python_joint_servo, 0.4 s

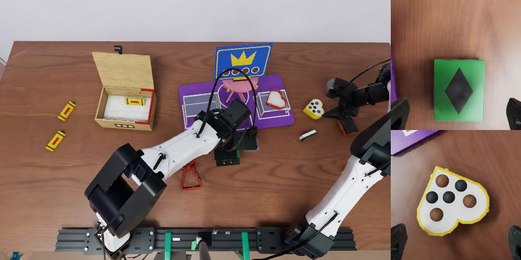R joints -33 150 133 -80 -29 -103, 439 -444 56, 18 45 -87, 93 -38 0, 83. L joints -47 113 79 -39 14 40, 269 -85 74, 1 -36 -93, -100 -3 0, 79. Camera 67 36 793, 35 -1 -94, 0 -100 1
right.servo_j([-0.569, 2.611, 2.322, -1.402, -0.500, -1.796])
right.gripper.move(0.083)
left.servo_j([-0.819, 1.978, 1.379, -0.684, 0.243, 0.700])
left.gripper.move(0.079)

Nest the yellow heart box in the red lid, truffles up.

right.servo_j([-0.570, 2.586, 2.287, -1.392, -0.516, -1.812])
right.gripper.move(0.084)
left.gripper.move(0.080)
